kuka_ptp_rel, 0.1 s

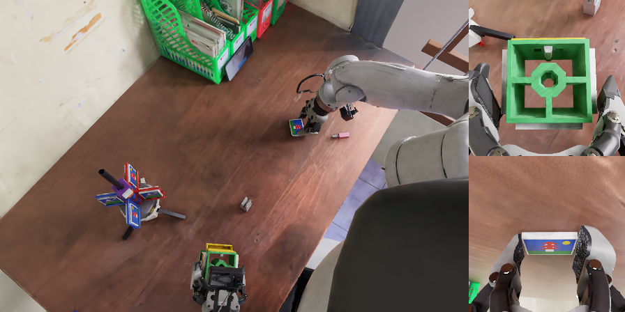R joints -144 -40 127 -104 134 33 -44, 173 -511 13, 23 11 -97, -44 90 0, 55. L joints 69 -44 -25 -121 76 -5 -24, 271 -23 119, 38 -76 -53, -93 -28 -25, 102. Camera 229 -14 903, 12 -34 -93, -94 -34 0

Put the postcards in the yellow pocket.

R: PTP_REL {A1 -0.26, A2 -0.13, A3 0.52, A4 -0.41, A5 0.17, A6 0.01, A7 -0.34}
R: GRIP(13.9)
L: GRIP(61.6)
